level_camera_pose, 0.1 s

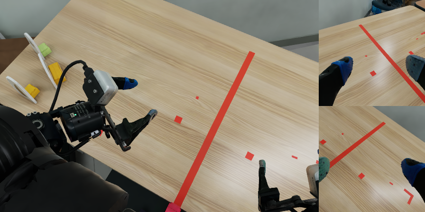R 237 447 101, -6 43 90, 97 -20 16, 95. L -31 443 219, 82 28 49, 52 -4 -85, 71. Camera 675, 0 91 41, 100 0 0
R559612275494543590597480516095 L492611305582528549552496415071

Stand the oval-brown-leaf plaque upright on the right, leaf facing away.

L485613308573533560565493425070
